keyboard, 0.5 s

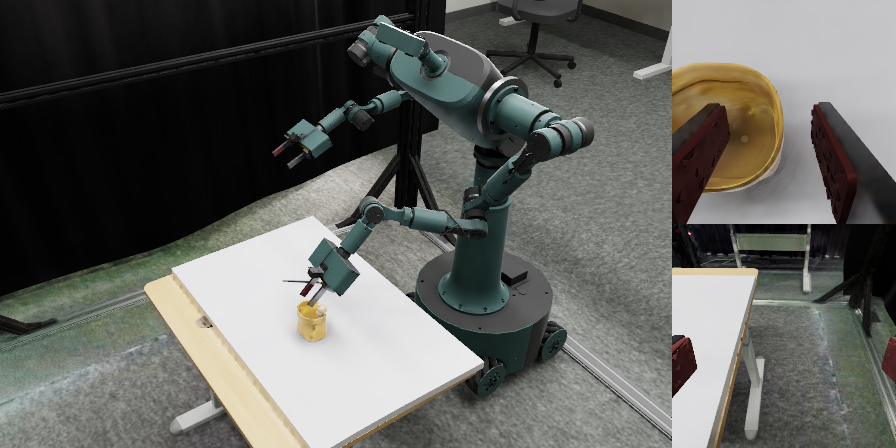R -168 1081 1957, -76 40 -52, -56 -1 83, 86. L -71 1178 1383, -61 73 -31, -45 0 89, 36. Camera 1268, 0 56 83, 100 0 0

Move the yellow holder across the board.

L> a3 f26 w1 x36
